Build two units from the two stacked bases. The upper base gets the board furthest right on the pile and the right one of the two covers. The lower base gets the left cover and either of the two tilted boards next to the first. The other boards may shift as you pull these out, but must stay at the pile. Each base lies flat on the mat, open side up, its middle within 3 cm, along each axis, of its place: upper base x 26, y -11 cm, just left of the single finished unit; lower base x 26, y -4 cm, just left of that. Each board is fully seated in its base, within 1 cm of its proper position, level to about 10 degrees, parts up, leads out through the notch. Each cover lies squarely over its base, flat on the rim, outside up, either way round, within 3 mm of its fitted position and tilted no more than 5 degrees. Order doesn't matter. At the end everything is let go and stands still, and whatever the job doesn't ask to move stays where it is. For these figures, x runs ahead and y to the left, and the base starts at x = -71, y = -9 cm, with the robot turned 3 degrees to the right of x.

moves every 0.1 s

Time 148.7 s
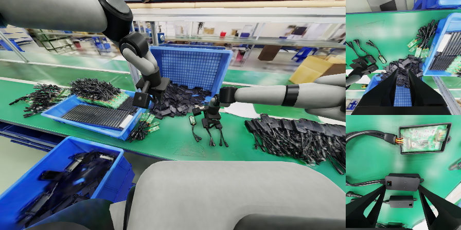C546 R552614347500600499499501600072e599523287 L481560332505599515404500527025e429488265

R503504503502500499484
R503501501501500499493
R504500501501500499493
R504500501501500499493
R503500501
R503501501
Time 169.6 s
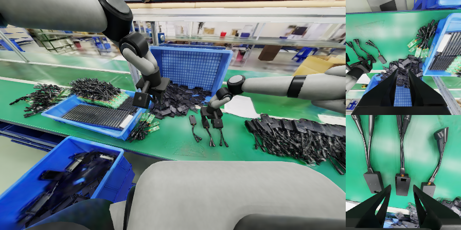C546 R548610344501600501400501498051e598520288 L481560332505599515404500527026e429488265

R500518498
R500520496
R499513498
R500506500
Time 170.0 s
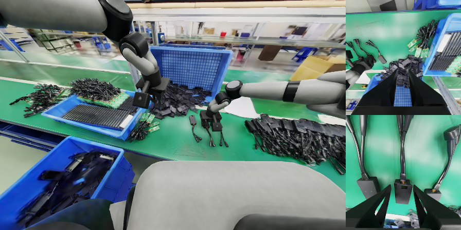C546 R549615343501600501400501498051e598523288 L481560332505599515404500527026e429488265

R500502501499501501475
R499502500500501501475
R499502499499501500486
R499501500499501500493
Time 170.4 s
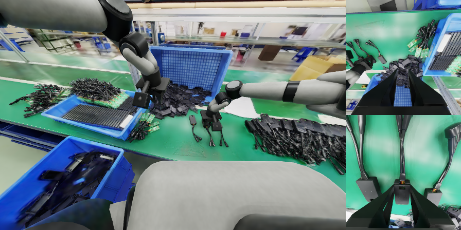C546 R549615343500600501400500498035e598523288 L481560332505599515404500527026e429488265

R499501499499500501493
R499501498500500500493
R500502498
hold
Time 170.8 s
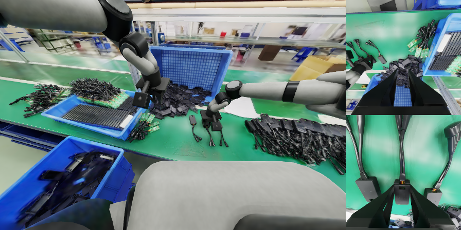C546 R549615344500600501400500499035e598523288 L481560332505599515404500527026e429488265

R500501499499500500514
R500500499500500500512
R499500499500500500509
R501498501
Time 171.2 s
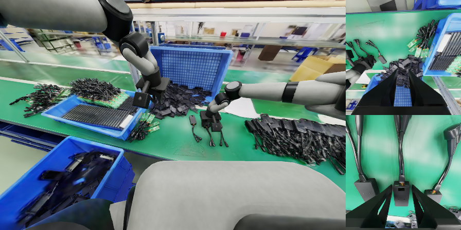C546 R548616343500600500400500498045e598523288 L481560332505599515404500527026e429488265

R500498501
R501498501
R501488502
R501477502
R505471515
R510472527
